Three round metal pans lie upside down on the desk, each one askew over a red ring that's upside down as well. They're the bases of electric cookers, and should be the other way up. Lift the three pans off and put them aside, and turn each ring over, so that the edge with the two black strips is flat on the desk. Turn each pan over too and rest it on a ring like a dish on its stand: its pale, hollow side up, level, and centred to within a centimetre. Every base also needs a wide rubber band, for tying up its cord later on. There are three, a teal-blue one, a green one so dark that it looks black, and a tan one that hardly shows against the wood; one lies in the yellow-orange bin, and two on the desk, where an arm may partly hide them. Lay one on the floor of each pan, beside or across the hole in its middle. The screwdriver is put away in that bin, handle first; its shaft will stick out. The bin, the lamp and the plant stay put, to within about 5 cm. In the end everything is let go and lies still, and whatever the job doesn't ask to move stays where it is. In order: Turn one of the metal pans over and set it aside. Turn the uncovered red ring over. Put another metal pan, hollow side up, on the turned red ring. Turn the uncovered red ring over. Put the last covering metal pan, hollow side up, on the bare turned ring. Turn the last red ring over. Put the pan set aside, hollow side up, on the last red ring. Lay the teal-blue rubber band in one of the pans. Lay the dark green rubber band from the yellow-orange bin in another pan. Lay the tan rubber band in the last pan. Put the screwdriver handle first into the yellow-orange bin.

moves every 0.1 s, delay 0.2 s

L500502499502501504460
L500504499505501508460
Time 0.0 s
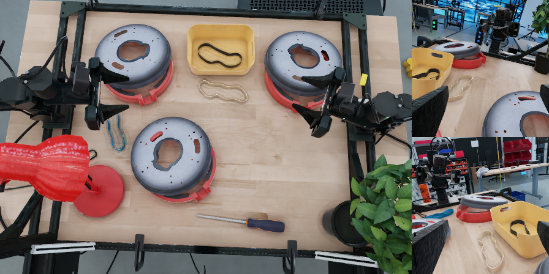C577 R561708327407502537537512592080 L454708325599512506508478403080

L501504499509502513463
L501505499511503518483
L501504501513505522494
L501505502514506524500
L502505503514508525500
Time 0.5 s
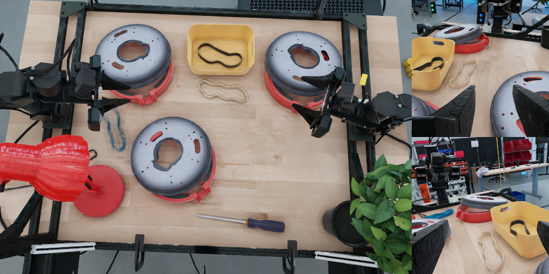C577 R561708327407502537537512592080 L454710324595531505508492401032

L501505505513508526500
L500503510512508526500
L499502513511509526500
L494499522510509527500
L490498528509509528500
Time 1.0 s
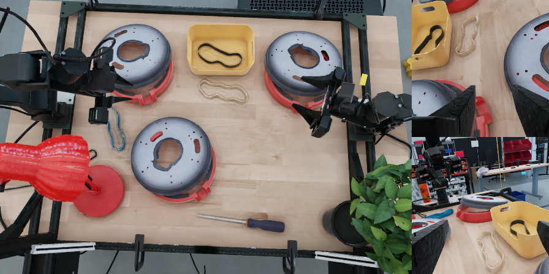C577 R561708327407502537537512592080 L454713327573568505492516402032

L483501541506508528500
L477506551504508529500
L476518554500510528500
L478528551496513526500
L482535542492513523500
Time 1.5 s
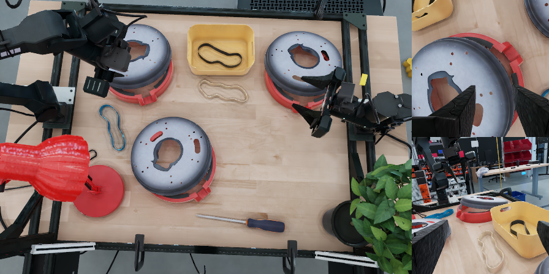C577 R561708327407502537537512592080 L447715346533594506469516406032

L485537534490513519500
L490529521492510513500
L494521512494507508500
L498509505498504504500
L500503502
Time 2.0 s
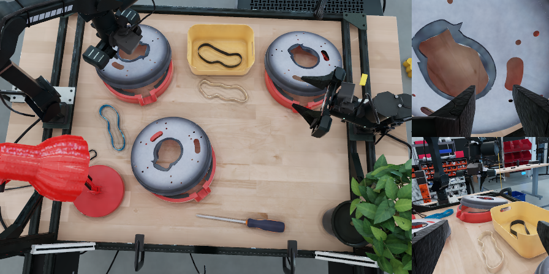C577 R561708327407502537537512592080 L440731363500600490448492415032

hold
hold
hold
hold
R498497499496500501460 L502505496499500503500
R495494498491499503460 L503511492498500505500
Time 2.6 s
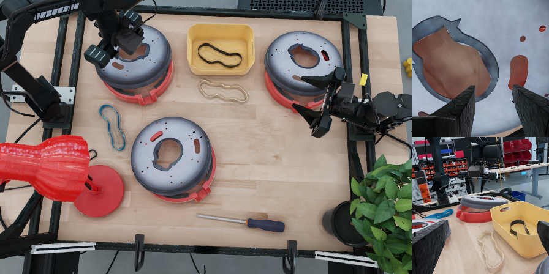C577 R561708327407502537537512592080 L440732364498599489447489416032

R490487496484498506462 L502517491499500505500
R485484494479498507482 L500520494499500503500
R478483491475497509493 L499519497
R473483488472496510500 L499517499
R470487485472494512500 L499510499
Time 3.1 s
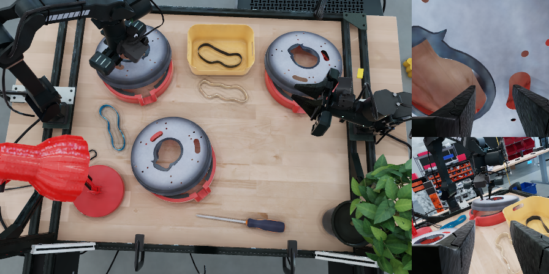C577 R556704325406503535533536587031 L440739361492599487447485416032

R469490483474493513500 L500504499
R472491487474494514500 L501500500501500500468
R474488493474496515500 L500500500500500500468
R473489499473498514500 L500500500500500500475
R470490503472499513500 L500500500500500500476
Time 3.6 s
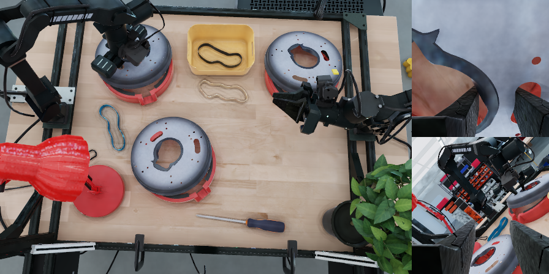C577 R542699319403497526514577562031 L440743361491599488447485417026

R471495505474499510500 L500490500500500500476
R472498507476499509500 L500480500
R479499506483499506500 L505466500502501496490
R485499506487499505500 L510459498504502492490
R492500504494499502500 L522455495508505484490
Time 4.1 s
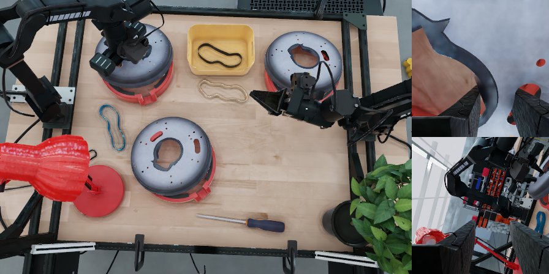C577 R529696322405490528497597524031 L440738361492599488447485416024

R497500500 L532455492510507477490
L538455489511508473490
L539456487511508472490
L540457484511508471490
L540458482510508471490
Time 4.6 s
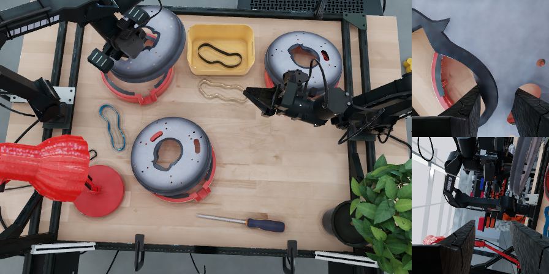C577 R526696323405489528494599516031 L453716357524597500439515422023

L541460479508508471490
L542461477507508470490
L543464475504508470490
L544465473503508470490
L545469470501509470490
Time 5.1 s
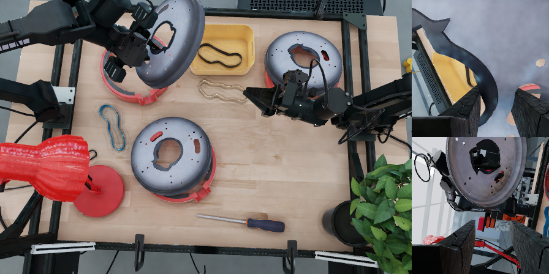C577 R526696323405489528494599516031 L474697347569572506448555435023

L544472469499509470490
L540476467497509470490
L537477466496509470490
L529479469497509472490
L522480473498509474490
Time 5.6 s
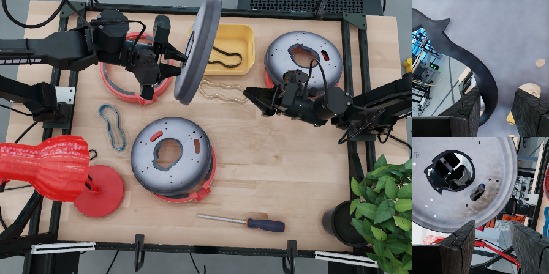C577 R526696323405489528494599516031 L496684331595529493473574439024

L513483482500507481490
L506487488501505487490
L502492494501502494490
L501498497
hold
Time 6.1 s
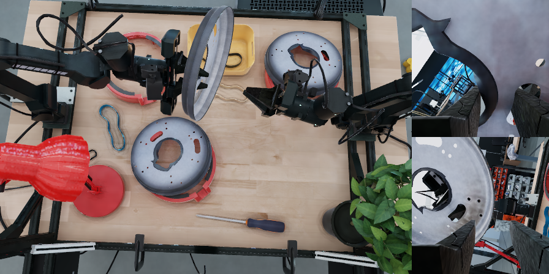C577 R526696323405489528494599516031 L504677321598496481491579439024

L500498500
L500498501
L500498500
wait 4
R491500502500501502500
R483501506501502503500
R473500508501502505500
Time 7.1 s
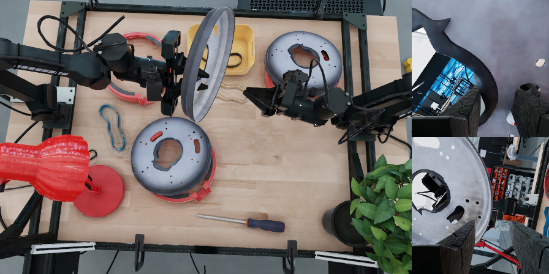C577 R525696323405489528493599516031 L504676320598495480492579439024

R467499509501502505500
R470498508501501503500
R475497507
R480497506
R481496505
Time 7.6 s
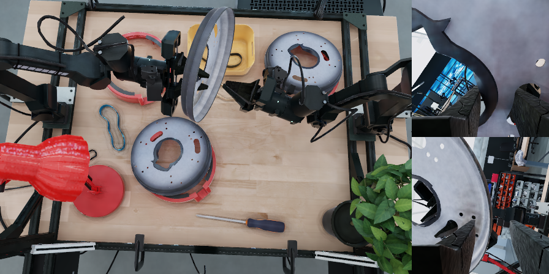C577 R512696327407483531488598518031 L504676320598495480492579439024

R489498503500500500470
R496499501500500501470
R500502500499500500482
R500502500 L499498500
hold
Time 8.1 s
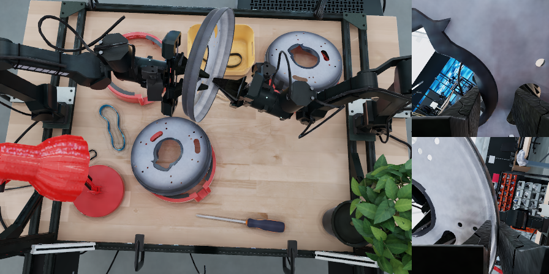C577 R506694329407482531487597519004 L504677320598496480491579439024

hold
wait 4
L500499500500500500514
L501499500500500500509
L500499500500500500507
L500502500
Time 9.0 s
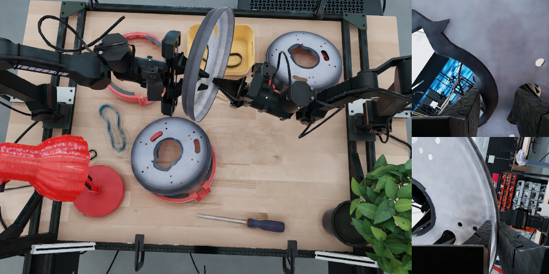C577 R506695329406483531488598518003 L504676320598495481492579439029

L491503502
L482504504
L468504505
L458505507
R496501494504499497498 L461507509500499502508
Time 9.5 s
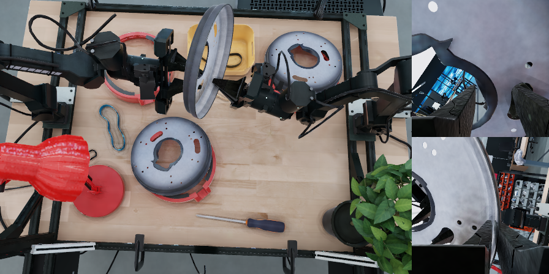C577 R506695329406484531489598517003 L499676321598494480492579439032

R492502487507497495499 L470511510500499505508
R487504478512494490499 L487517515501496512506
R485506472515493485498 L499523519502494517500
R486508470519491482498 L504532526502492523500
R489509469521490481499 L504539531501490527500
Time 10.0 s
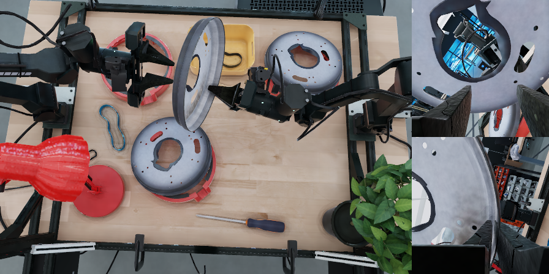C577 R503697323404491525498596528003 L485680327599504483487579440040

R495511472521489481498 L500545534500488529500
R499511473521488481498 L496548534500488529500
R504512478521487481499 L491548537500489529500
R508513481520487481498 L488548538500489529500
R514513485520486481499 L485547537499489529500
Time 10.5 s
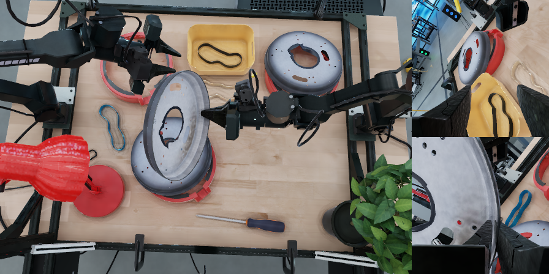C577 R500704309402520508520577561003 L485700343588548501463568437040

R518514487519486481499 L483546537498490529500
R523515492518485481499 L480544538497491530500
R527516494517484480498 L479542537497493530500
R531517498516484479499 L477539538495494530500
R534518500515483479498 L477537538493495530500
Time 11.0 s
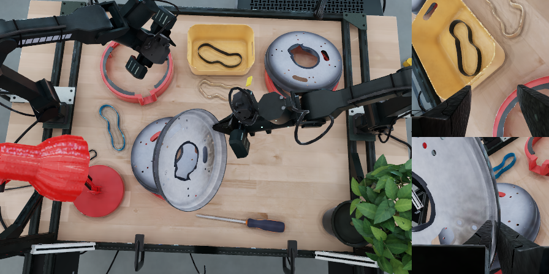C577 R509712303415552495523545586003 L477722361553584511445544429040

R537518502513482479499 L479531535492497528500
R539518504512482479498 L480528532492499526500
R540518505510481478499 L485520523493500518500
R540518506508481478498 L491513514494500512500
R537518508506480477499 L496506505497500506500
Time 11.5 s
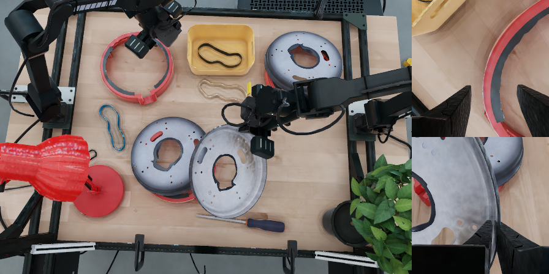C577 R527721304443581488506518598003 L467738379508600504437508423040

R536519509504480477499 L498502501
R530521510501479477498
R525524511499479477499
R514527511497480480498
R507531512495481482499
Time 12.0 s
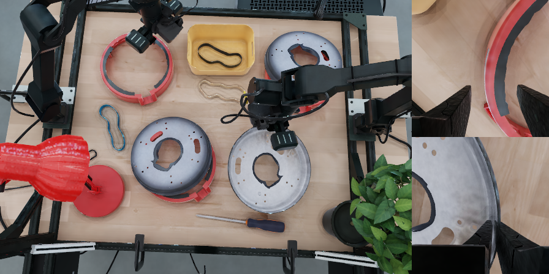C577 R544730308484597481477515596003 L466740382500600500437500423040

R501527509495486487498
R499521506496490491499
R498510503498496496498
R499503500
hold
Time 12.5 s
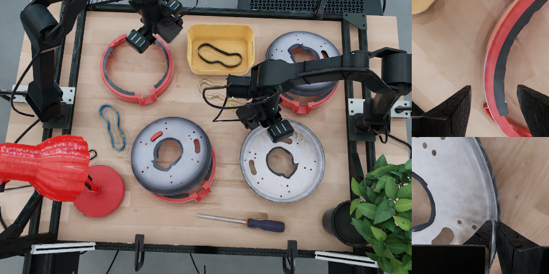C577 R547743313512596474459529587003 L466741381500600500437500423040

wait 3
R503506500
R505512501
R506515501500500501498
R505515501
R503509500
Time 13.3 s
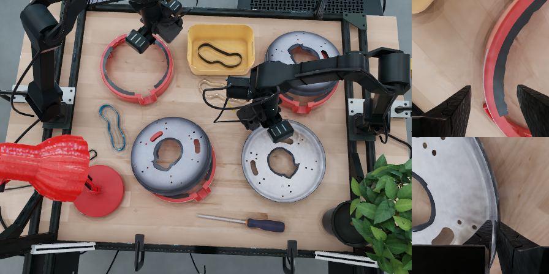C577 R548746313513595473459530586003 L466741381500600500437500423040

R502503500
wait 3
R500502500
R500504500
R500505500
R500504500
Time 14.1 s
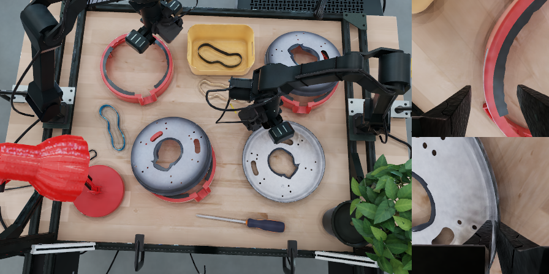C577 R549749313512596473459529587003 L466741381500600500437500423040

R499504500
R500504500
R501505500
R500504500
R500504501
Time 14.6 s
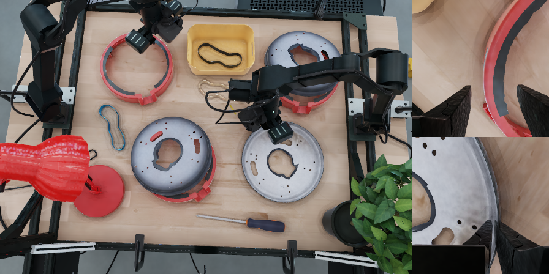C577 R549751313512596473459529587003 L466741381500600500437500423040

R500504501
R499505500
R501506500
R500500500
R500500500
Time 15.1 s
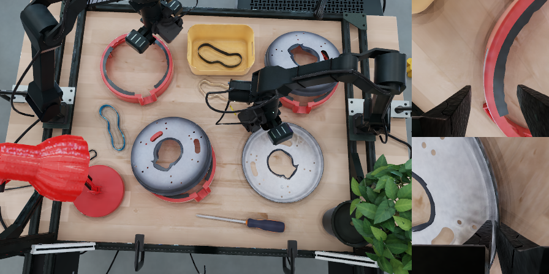C577 R549752313512595473459530586003 L466741381500600500437500423040

R500501501
hold
hold
R500501501500500500519 L501510499500502499500
R500501501500500500519 L502519497500504499500
R501500500500500500514 L502525498
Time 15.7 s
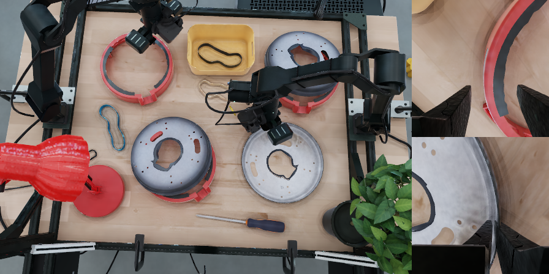C577 R549752313512595473459530586004 L466741381500600500436500423040

L502525499
R499491503 L500515499
R497482506 L499505499
R496469507501502502510 L500500500499500500460
R497461507502504503510 L500500500500500500460
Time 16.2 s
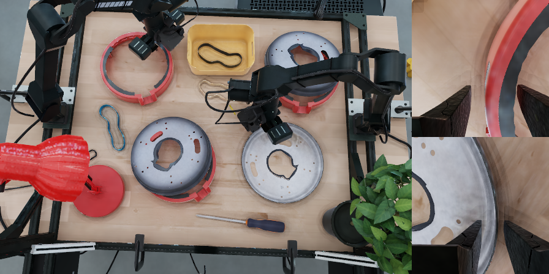C577 R548751313512595473459530586020 L467750381501600500434501425040

R497460500504510507507 L500500500500500500473
R498464494505516510500 L500500500500500500483
R499468491505521514500 L500500501500500500483
R498468492504523517500 L500500500500500500483
R498471494502524518500 L500490502
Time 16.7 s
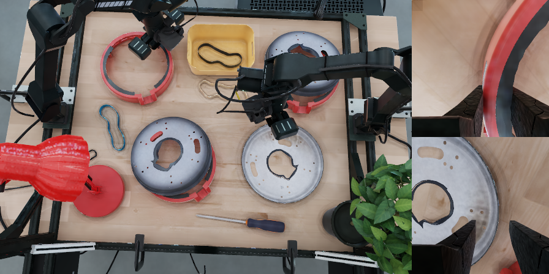C577 R547733314498597478471521593030 L467750381501600500434500425018

R497474497500525519500 L500481505
R497478501498524519500 L501467508502500497490
R496481504497524518500 L502458508503501495490
R494481506496523519500 L506448504508502488490
R493483508495523519500 L509442499512502482490
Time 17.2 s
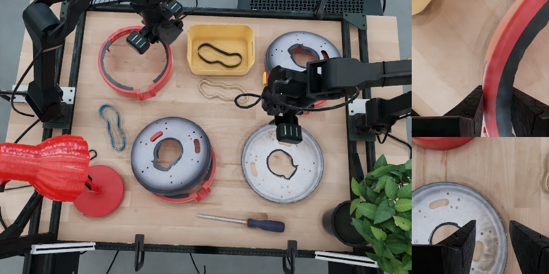C577 R545720312461591489507515599030 L467742383503600501434502425018

R492484510493523519500 L511440490514502477490
R492485510492522519500 L513439484513502474490
R491484511490522519500 L514444475510503472490
R490485513489522519500 L515447471508503471490
R490486514488521519500 L518453466504503471490
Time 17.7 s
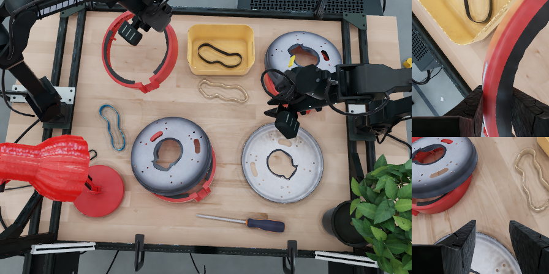C577 R542712317432573503537531588030 L472713379538591519439540431018

R490486513487520519500 L521456464502503470490
R490486513485519519500 L524459464500505470490
R490487513484518518500 L526459465499506470490
R490487513482517518500 L527456470500506471490
R490487512481516518500 L528452474502506471490
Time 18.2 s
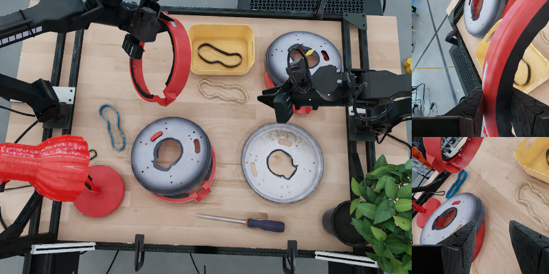C577 R536705324415550518549561562030 L483690363578559519464568437018

R488488511480515518500 L524447481506505471490
R487488510479514518500 L521443485508503471490
R486489508478512517500 L513444491509500473490
R484490506477510517500 L507447494509499475490
R484492504477508516500 L502461497506499483490
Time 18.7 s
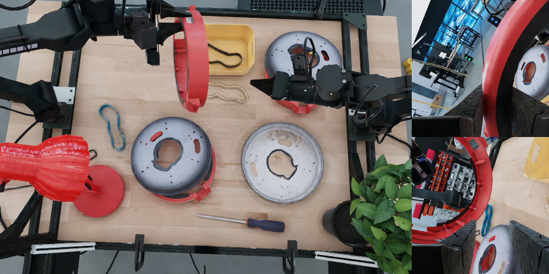C577 R530699330409530529537590524030 L495665352598513514497583444018

R484493503478507514500 L500472498504498489490
R488496503484505510500 L500487498502499495490
R492497502490503507500 L500495499
R496499501496501503500
hold
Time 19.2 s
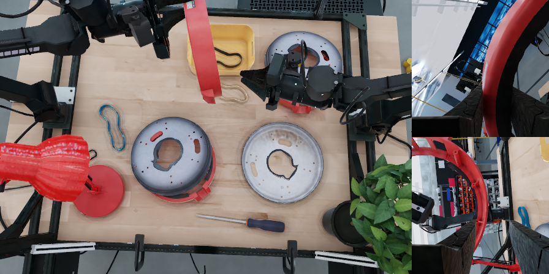C577 R523696332408519533516598489030 L497650350598489516518585451018

hold
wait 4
R491502504501500501500
R483504508503500502500
R474506512504500503500
R469507515505500503500
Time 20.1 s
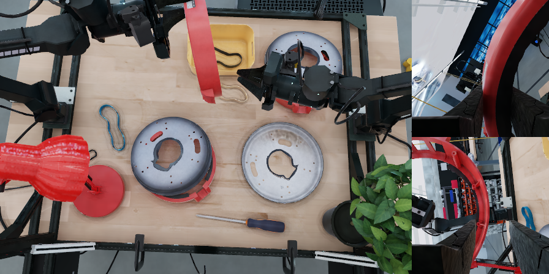C577 R521696333408517534514598487030 L497650350598489516518585451018

R471506513503500503500
R475504510
R479503507
R481501507
R489500504500500500470
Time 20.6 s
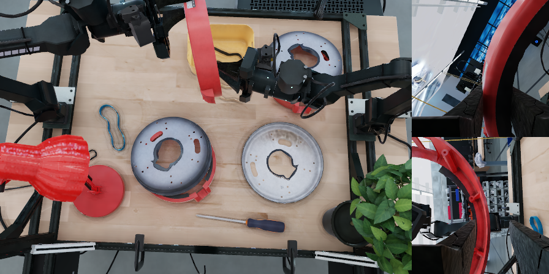C577 R507699339407512535510599492030 L497650350598489516518585451018

R496499502500500500470
R500500500500500500482
R501502499500500500491
R501502500500501499491
R501502500500500499491
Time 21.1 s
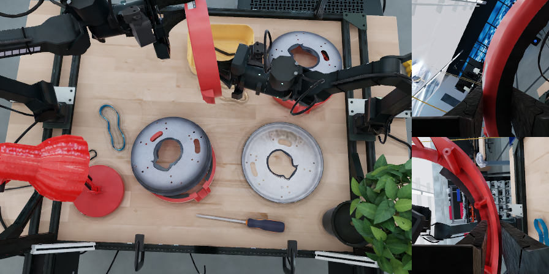C577 R503699341407511535509599492010 L497651350598490516517585450018

hold
hold
hold
hold
hold
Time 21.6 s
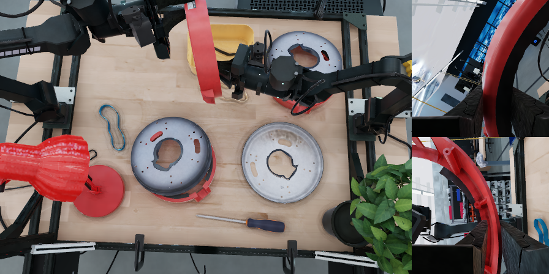C577 R503699341407511535509599493010 L497651350598490516517585450018

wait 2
L500500500500500500539
L500500501500500500539
L500500500500500499532
R499497500500500501493 L501504500500500501512
R499497500500500501493 L492505499
R500497500500500501493 L483504496
L469507493
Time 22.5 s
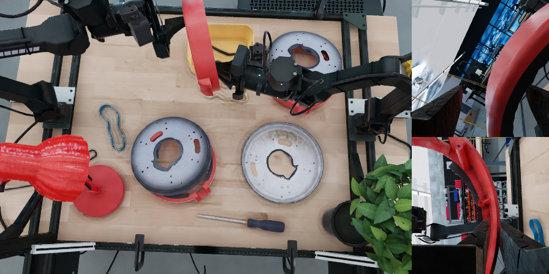C577 R504701341407513535511599492008 L496650350598488516518585451055

L459507491
R509498500503501498493 L460509491499500503475
R518496500506503495493 L465510492499500505475
R536496503511505489493 L477515490498502513484
R549498508515506484493 L486519488497503519500
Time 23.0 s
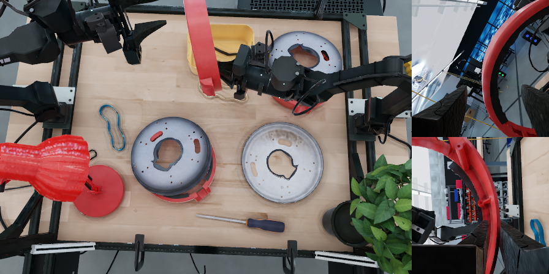C577 R506700341408514536512599494008 L480652347598490516517585451040

R557507515515506478493 L487526483495504524500
R558514518513507474493 L485531480494505527500
R553518518510506471493 L485538479493506528500
R547519518507505470493 L486542479493506528500
R539515516504503470493 L492546482492506528500
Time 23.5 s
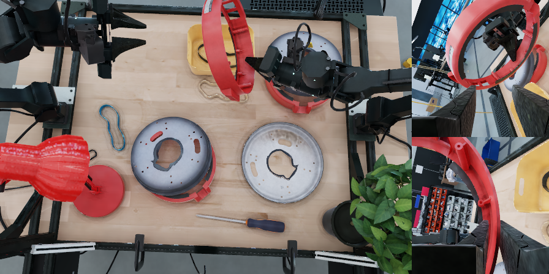C577 R531702346420534549546588513008 L471664339596528509481581445031

R533512514502501470493 L496545484492506529500
R522506512501499470493 L501544488493505529500
R513503510500498470493 L504543489494506529500
R497500508500495470493 L507541492494506528500
R485500508500493470493 L508538494494506528500
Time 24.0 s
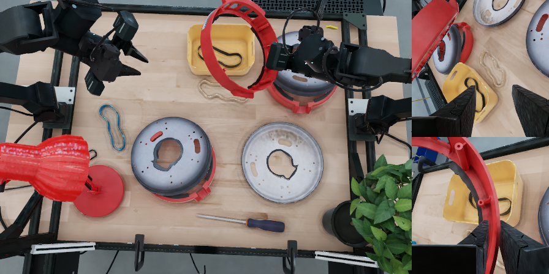C577 R547708353448568553584553515008 L467685331570571494441554440031

R468503506501489472493 L508533496494506526500
R456509505501486473493 L508528497494506524500
R451516501502485477493 L506519498496505518500
R450521498502485481493 L504512498497503512500
R462518497502489487493 L502505498498502505500
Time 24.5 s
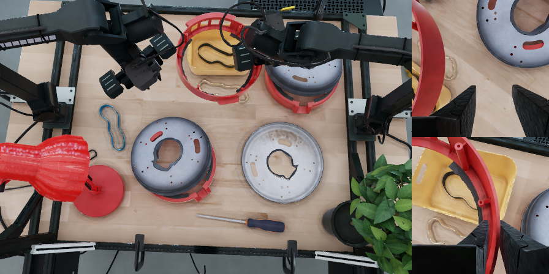C577 R534710356478586546595508531008 L471702329531593481418516444031

R474512498502492492493 L501503499
R488506500501497496493
R496502500
hold
hold
